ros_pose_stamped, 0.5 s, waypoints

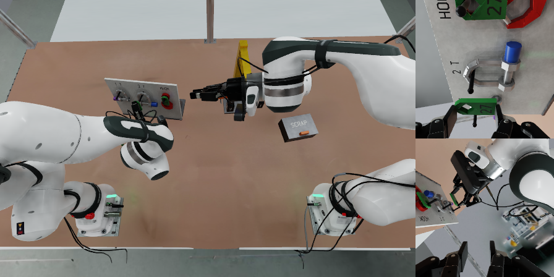R 324 67 378, 6 97 -24, -73 20 65, 34. L 381 343 192, 89 41 -18, -20 2 -98, 55. Camera -53 19 935, 36 1 -93, -1 -100 -1
right_pose: {position: {x: 0.3236, y: 0.0668, z: 0.3784}, orientation: {x: -0.300, y: 0.728, z: 0.556, w: 0.268}}
right_gripper: {position: 0.0342}
left_pose: {position: {x: 0.3811, y: 0.3431, z: 0.1918}, orientation: {x: -0.625, y: 0.446, z: -0.317, w: 0.556}}
left_gripper: {position: 0.0548}

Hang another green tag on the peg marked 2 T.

right_pose: {position: {x: 0.3236, y: 0.0668, z: 0.3783}, orientation: {x: -0.300, y: 0.728, z: 0.556, w: 0.268}}
right_gripper: {position: 0.0343}
left_pose: {position: {x: 0.3862, y: 0.3391, z: 0.1874}, orientation: {x: -0.623, y: 0.447, z: -0.322, w: 0.555}}
left_gripper: {position: 0.0149}
